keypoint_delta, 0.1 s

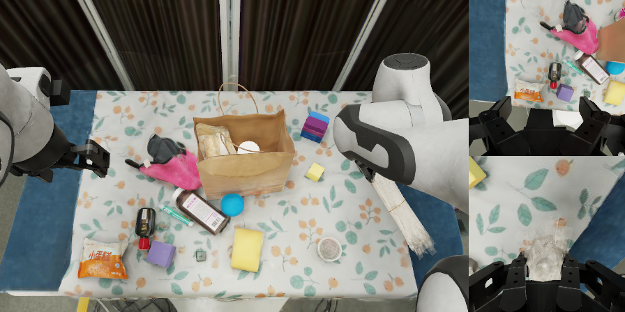R 345 759 283, 17 94 -28, 91 -4 42, 31. L -282 517 194, 0 100 0, 100 0 9, 85. Camera 860, -1 92 40, 100 2 0

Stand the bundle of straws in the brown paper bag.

R481460485505510538487506523 L500500500496500500504500500
